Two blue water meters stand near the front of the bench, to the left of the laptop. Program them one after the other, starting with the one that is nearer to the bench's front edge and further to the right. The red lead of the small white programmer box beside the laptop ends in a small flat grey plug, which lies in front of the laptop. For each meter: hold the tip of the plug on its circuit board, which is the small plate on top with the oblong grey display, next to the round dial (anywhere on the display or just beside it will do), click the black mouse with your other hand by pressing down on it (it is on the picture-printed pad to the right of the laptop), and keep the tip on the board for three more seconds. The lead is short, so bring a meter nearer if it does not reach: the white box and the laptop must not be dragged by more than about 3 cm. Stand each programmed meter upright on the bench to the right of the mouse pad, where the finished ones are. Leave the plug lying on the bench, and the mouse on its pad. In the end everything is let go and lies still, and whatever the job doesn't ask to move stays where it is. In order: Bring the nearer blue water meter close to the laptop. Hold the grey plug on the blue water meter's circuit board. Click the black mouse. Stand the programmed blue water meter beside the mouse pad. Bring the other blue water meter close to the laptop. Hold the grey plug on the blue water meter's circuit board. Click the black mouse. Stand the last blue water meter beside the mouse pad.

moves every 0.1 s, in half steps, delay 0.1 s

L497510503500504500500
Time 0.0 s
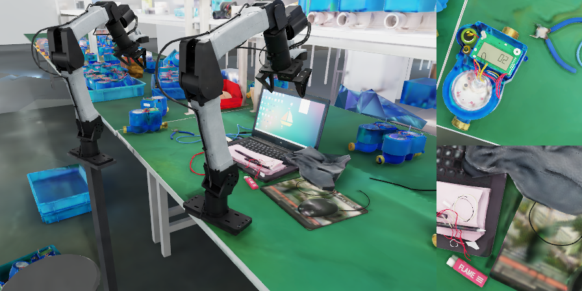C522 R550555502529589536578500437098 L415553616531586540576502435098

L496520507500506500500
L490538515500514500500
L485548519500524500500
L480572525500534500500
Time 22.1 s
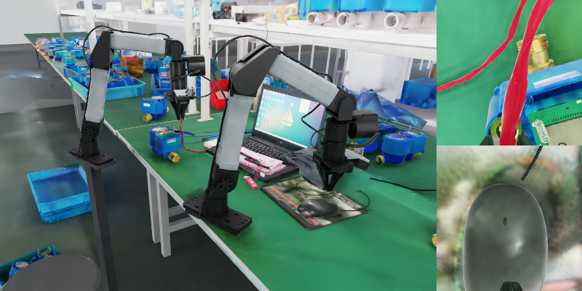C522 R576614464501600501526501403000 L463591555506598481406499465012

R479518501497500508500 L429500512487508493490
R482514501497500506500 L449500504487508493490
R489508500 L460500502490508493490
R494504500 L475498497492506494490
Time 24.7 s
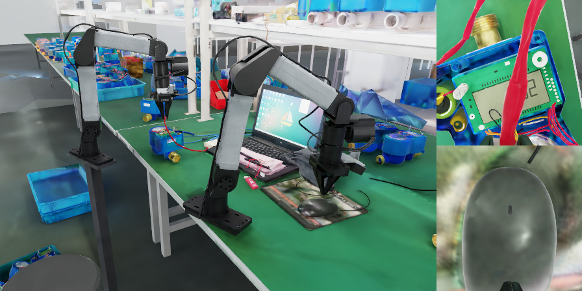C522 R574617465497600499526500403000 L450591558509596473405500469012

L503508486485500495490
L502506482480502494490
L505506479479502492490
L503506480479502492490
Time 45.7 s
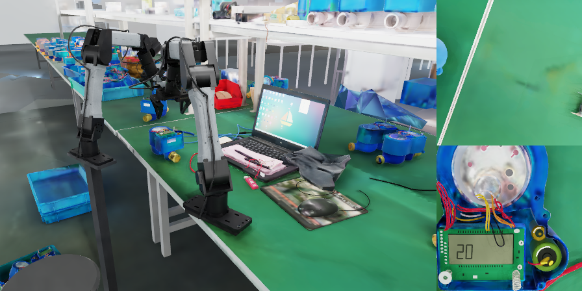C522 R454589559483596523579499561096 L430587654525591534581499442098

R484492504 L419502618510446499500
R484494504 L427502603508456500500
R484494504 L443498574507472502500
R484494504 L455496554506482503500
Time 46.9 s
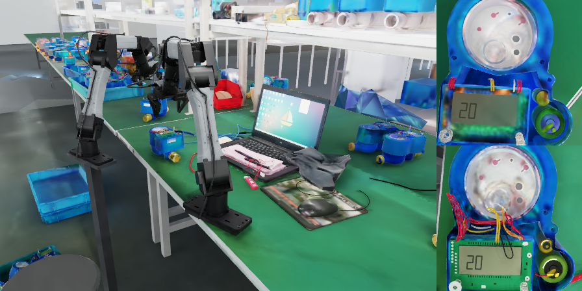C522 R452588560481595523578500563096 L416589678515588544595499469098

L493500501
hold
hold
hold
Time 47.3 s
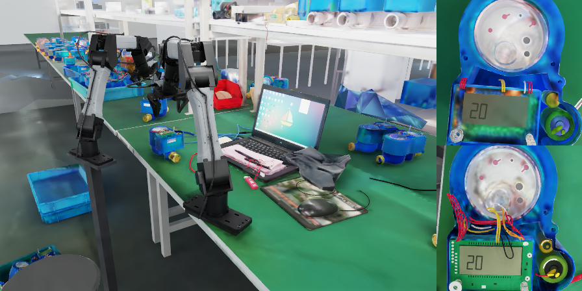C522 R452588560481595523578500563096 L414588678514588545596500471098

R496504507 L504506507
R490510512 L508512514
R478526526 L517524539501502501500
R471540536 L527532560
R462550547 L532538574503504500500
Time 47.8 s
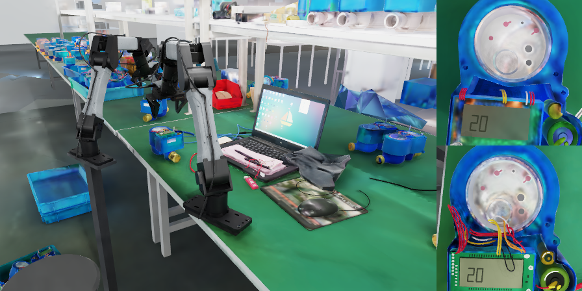C522 R450590562481595523577500564096 L415591682513588545596500471098

R459552550 L538540577
R465550547 L535540569503506500500
R471546542501506501500 L534540562503506500500
R482540531501508501500 L527536540
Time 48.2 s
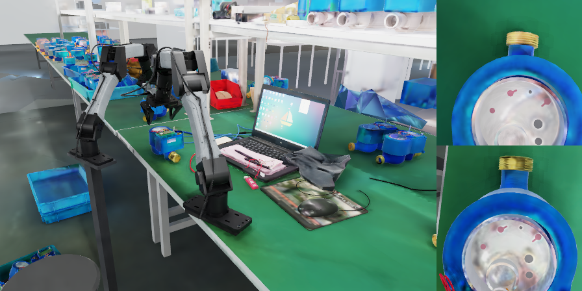C522 R443599569480596522576500565096 L419598695513588546596500472098

R488534522500508500500 L525532529
R494524514500506500500 L519524515
R497518511 L518516508
R500512508 L517508503
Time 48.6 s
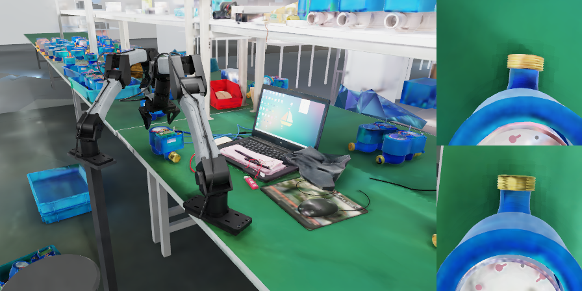C522 R440604572480595522576501565096 L420603700513587547596500472098

R503510506 L516504502
R503510503 L516502502
R503510503 L517504500
R503510503 L517502500
R503510503 L517504500
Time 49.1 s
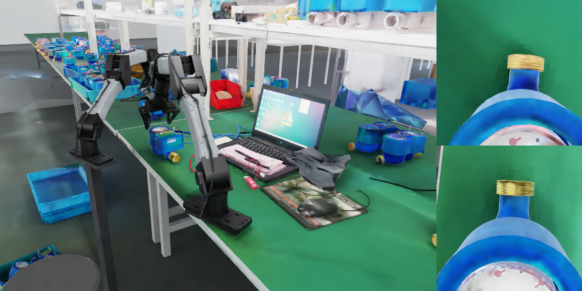C522 R440604573480595523576501565096 L420604700513588546596500472098

R504510502 L514504500
R504508502 L510504499
R506506500 L504502499
R504506499
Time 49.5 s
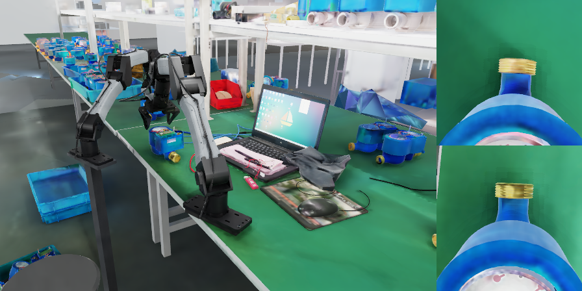C522 R440604573480595523577501563096 L422604700514587547595501470098

R504506499
R504504499
R503506497
R503506497
R503504497
hold
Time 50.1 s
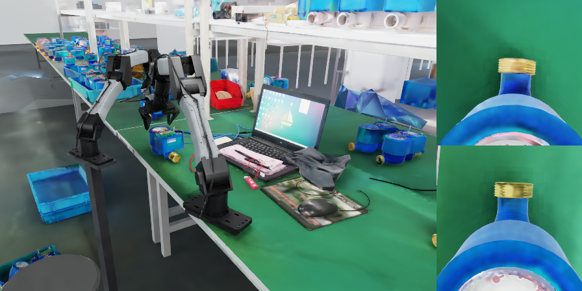C522 R440605573480595523578501563096 L422604700514587547595501469098

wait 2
R500504500 L501502501
R499506499 L503504500503500500500
R496514498 L504510502
R496518498 L503520492
R497524497 L502508490
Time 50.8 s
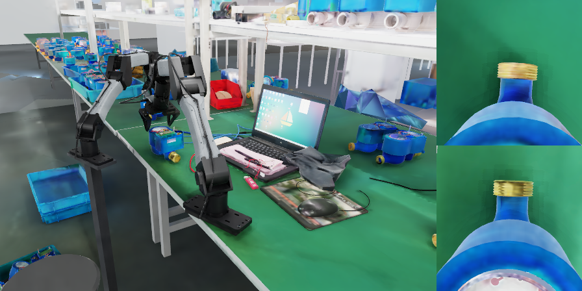C522 R440607573480595523578501563096 L423608701514587547595501469098

R500526494 L500502489500500500500
R502524493 L498492486
R502518493 L499484490
R502508496 L497482489
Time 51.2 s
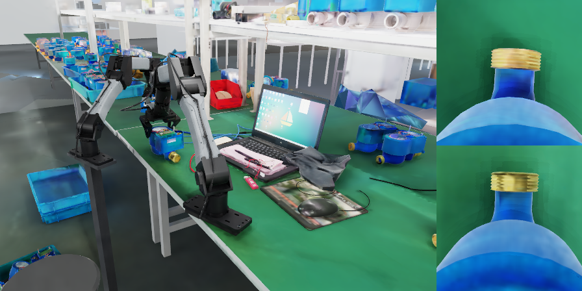C522 R440614572481596521578501563096 L423616700514588545595501469098

R503500497 L497482489
R501492499 L497480489
R501484499 L497482489
R500476503506500503500 L496484490
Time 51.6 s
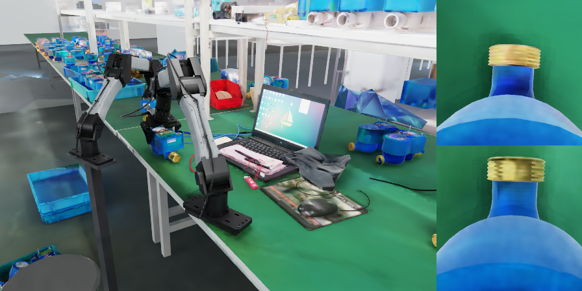C522 R441619571482596520578501563096 L423617699514587546595501469098

R500472503506500503500 L496484490
R497468503507500504500 L495482491
R497468503507500504500 L495482491
R497468503507500504500 L495484491
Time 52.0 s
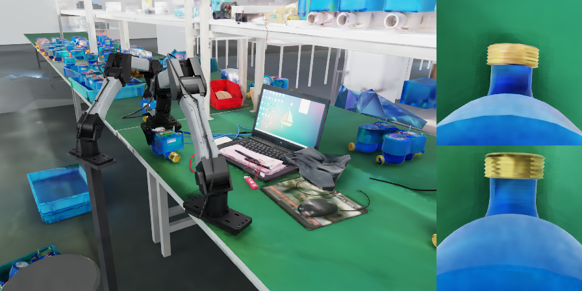C522 R441620571483596520578501563096 L423617699515587546595501469098

R497466503507500504500 L496484493
R497466503507500504500 L497482497
R497468503506500503500 L499482501
R497472503506500503500 L499484501
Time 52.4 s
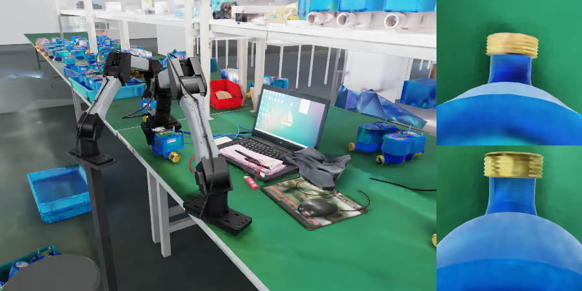C522 R442618571482596522578500563096 L423616698514588546595501469098

R497486503 L499490501
L499496501
hold
hold
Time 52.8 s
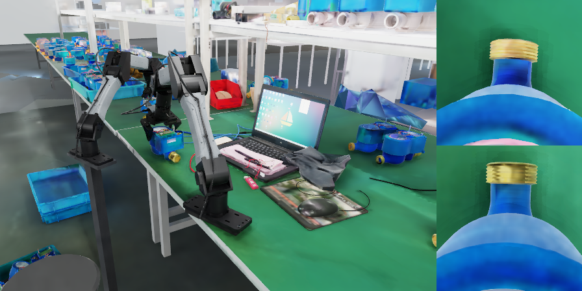C522 R441615572481595524578500563096 L422615698514587547595501469098

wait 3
R499502501499500501460 L501502501500498500460
R499502501499500501460 L501502501500498500460
R497502500499500501460 L499502501500498500460
R497502500499500501460 L499502501500500500460
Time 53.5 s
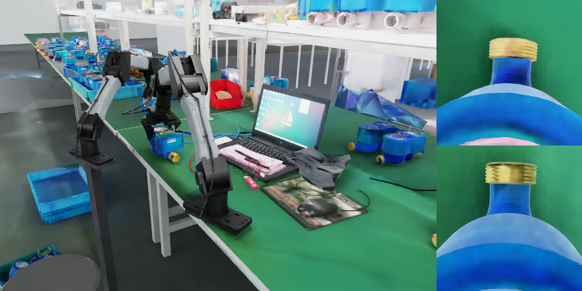C522 R441615572482595524578499563092 L422615698514587547595501469093

R499502501499500501460 L500502503500500500460
R499496499 L500494500
R500490497 L499488499
R503476494 L497474494500498500490
R506460492 L497458489500496500490
R520440481501504501490 L502438473501492499490
R535420475506508503490 L507418461504490499490
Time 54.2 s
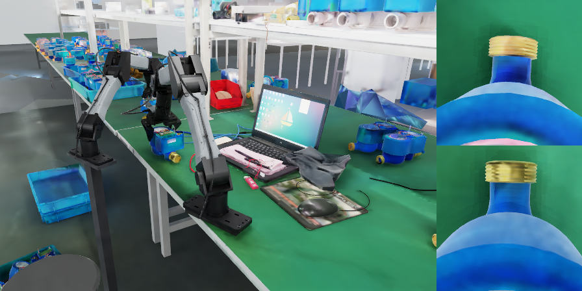C522 R442616570483596522578500563092 L422615697513588545595501470093

R566404459507516504490 L516404435506488497490
R592388443508522503490 L528390419509486495490
R623376435514532506490 L538384403514484492490
R643370439522540506490 L545378399521480491490
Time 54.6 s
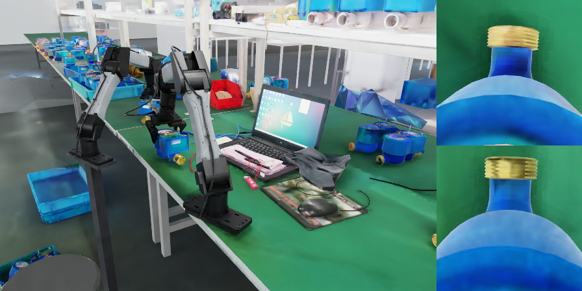C522 R451614560486598514581503558092 L422615684506593538597504476093

R650374435527544505490 L544380395523478489490
R650388432525546503490 L538386401526474489490
R649412425523546501490 L529396403526472489490
R649432419518546499490 L522406404527468491490
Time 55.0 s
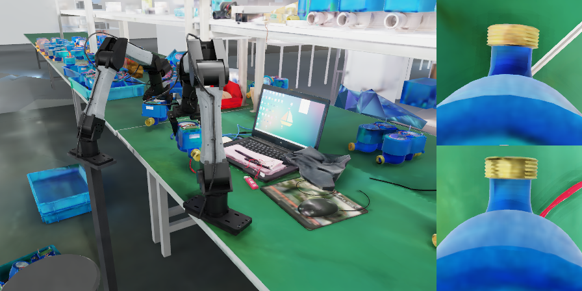C522 R474602546489597520592503538092 L429611662502593536598505483093

R653448418514544498490 L521416403524468491490
R658456422513544496490 L521422403524468491490
R660462433514542495490 L521428400523468489490
R660466436514536495490 L520432399521466491490
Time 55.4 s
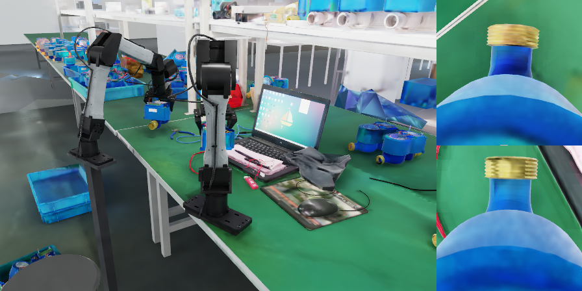C522 R499597532495597523599503511092 L434607641497592538600506493093

R656470437513532493490 L520438399521466491490
R652474436511530495490 L521442400523464489490
R645476429511528495490 L519446401522464488490
R641476422510528493490 L519450401522464488490
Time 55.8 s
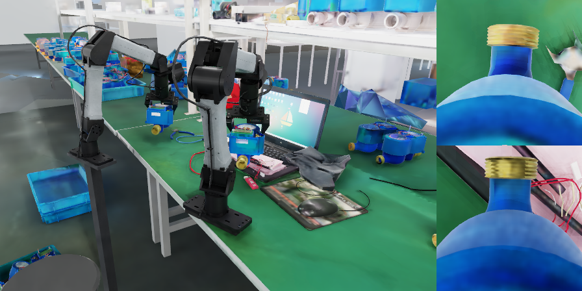C522 R527596521502597524599502484092 L438605619490592538600509504093

R628476406509526495490 L521456403520462486490
R620476397507526493490 L521462403520462486490
R612476388509526492490 L521470409519464485490
R606474385507526490490 L518476414519466485490
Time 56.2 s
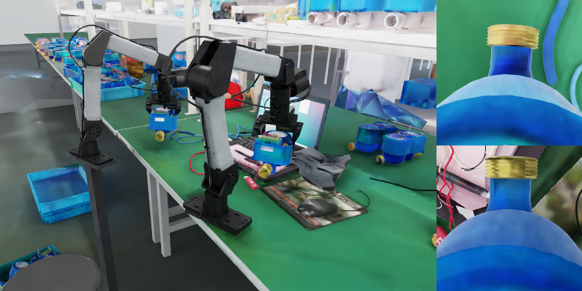C522 R549597503507597523592503461092 L442604598484591538598510515093

R592474374507526490490 L517486428519470485490
R584474368504526490490 L513494435516474488490
R577470360506526489490 L508502454514480492490
R573466356506526486490 L502508468513484496490
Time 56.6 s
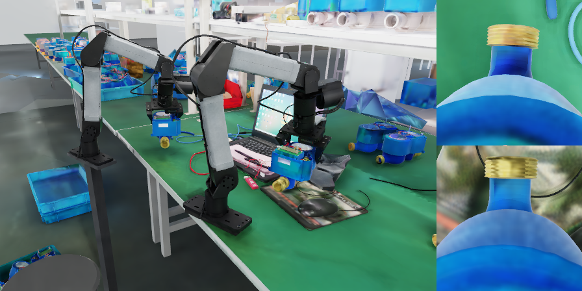C522 R562598479510597521581505441092 L445603583485591539596505526093

R570464353505526485490 L498508483511488497490
R570466350502526484490 L497504491510492499490
R576470351500528486490 L499498501510494499490
R582472351499528484490 L501494507508496500490
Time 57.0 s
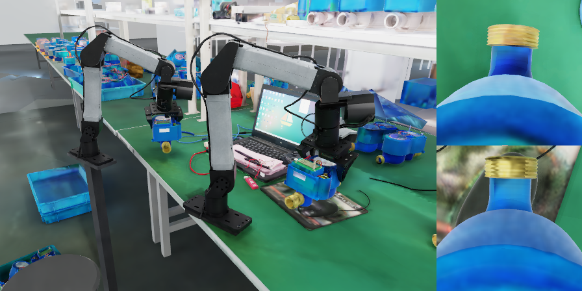C522 R571597453514597519566505425092 L445605578484590540595503531093

R587476351499530484490 L501494510508498500490
R591478352498532486490 L501494510507500502490
R593482354498532486490 L501492510507502502490
R589486355496532487490 L501492510507502502490
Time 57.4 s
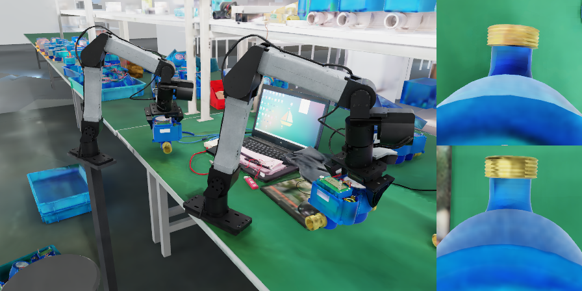C522 R584600429518597516549505413092 L445606578483590540594503533093

R578488365496528487490 L501492510507502502490
R570488373495526486490 L503492509506502500490
R555484390495520489490 L504494507
R546482404495514489490 L504494504
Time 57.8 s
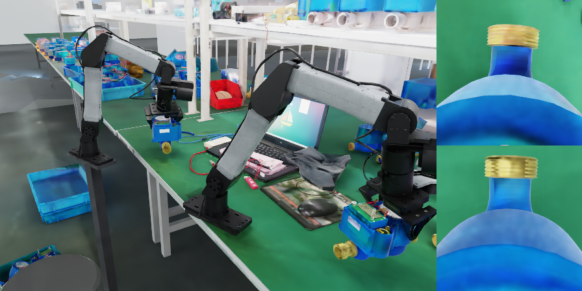C522 R595605410520597513537505407092 L445605578482589542595504532093

R536476422493510487490 L504496502
R530472436492506486490 L504496502
R521464452493502487490 L504496502
R519458462493500487490 L504496499
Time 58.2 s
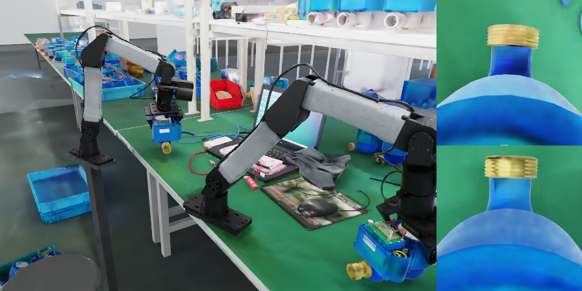C522 R600610398520597513531506405092 L445605579482589543595503532093

R515454469492500486490 L504496499
R512452475492500486490 L504496499
R510452479492500486490 L504496499
R510452479492500486490 L503496500
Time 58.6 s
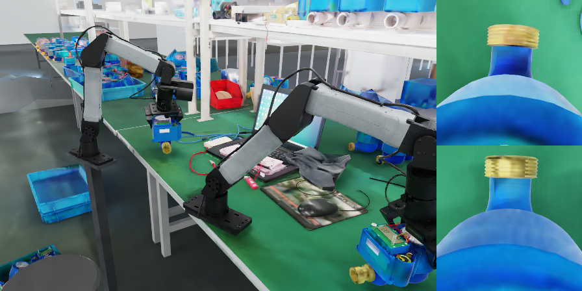C522 R601611397520597513531506405092 L445605579482589543595503532093

R509452478492500486490 L504496499
R508452479492498486490 L503496500
R508456482493498487490 L503496500
R506462489495498489490
R504468496497500491490
